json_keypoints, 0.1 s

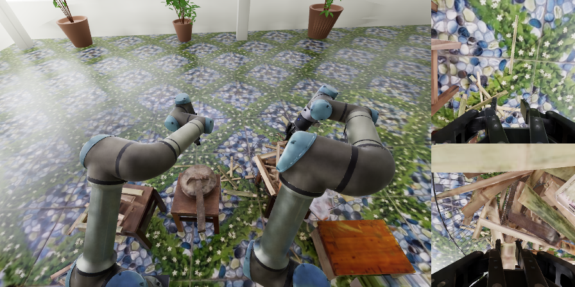R 615 -380 396, -6 37 -93, -99 -15 0, 25. L 748 94 293, 2 -17 -98, 100 4 1, 43. Camera -84 -8 1150, 69 0 -73, -3 -100 -3
{"right": {"points": [621.8, -424.3, 506.9, 636.8, -376.8, 395.4, 592.7, -383.4, 395.6]}, "left": {"points": [745.8, 115.3, 411.4, 779.5, 95.6, 293.6, 716.9, 93.1, 292.8]}}

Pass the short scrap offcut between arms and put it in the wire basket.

{"right": {"points": [561.8, -452.1, 496.5, 564.7, -407.7, 384.6, 544.9, -411.0, 384.6]}, "left": {"points": [757.4, 161.0, 342.4, 786.7, 145.0, 223.7, 730.6, 143.6, 223.3]}}
